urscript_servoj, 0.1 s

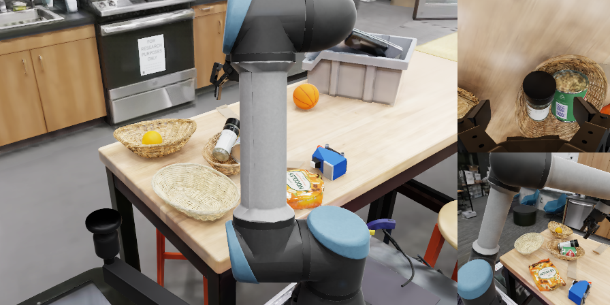R joints -223 -69 79 -82 -82 23, 521 -259 141, -13 33 -94, -93 -38 0, 85. Camera -331 629 701, 60 -61 -51, -71 -70 0
servoj([-3.8991, -1.1967, 1.3788, -1.4242, -1.4245, 0.4002])
rq_move(0)

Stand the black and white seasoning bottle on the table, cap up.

servoj([-3.8980, -1.2036, 1.3999, -1.4456, -1.4307, 0.4031])
rq_move(51)
